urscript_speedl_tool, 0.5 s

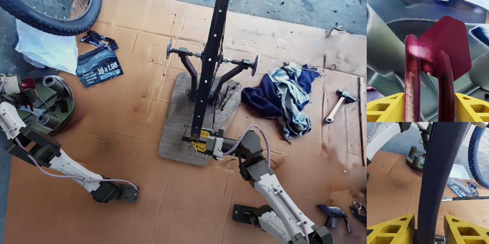R 44 738 131, -96 12 26, 21 -33 92, 25. L -720 927 371, -16 80 58, 97 3 22, 42. Camera 1021, 0 97 25, 100 0 0

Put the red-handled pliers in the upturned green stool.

speedl(in_tool([0.000, 0.000, 0.000, 0.00, 0.00, 0.00]), a=5) # right
rq_move(184) # right
speedl(in_tool([-0.006, 0.002, 0.007, -0.01, -0.01, -0.01]), a=5) # left
rq_move(255) # left
